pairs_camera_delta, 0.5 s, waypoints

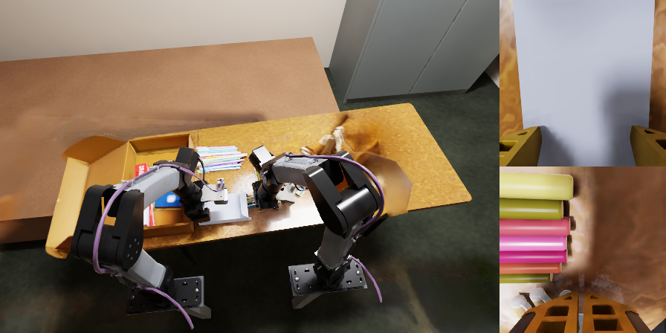R 32 131 908, -23 56 79, 18 83 -53, 0. L -136 130 883, 34 48 81, 9 84 -54, 60. Camera 854, -2 -53 -85

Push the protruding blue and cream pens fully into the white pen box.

R: position x=+10 y=-5 z=+1 rotation rx=-0.3 ry=+0.7 rz=-1.4 | L: position x=-2 y=+4 z=+1 rotation rx=-0.3 ry=-0.8 rz=-0.2 grip=+1
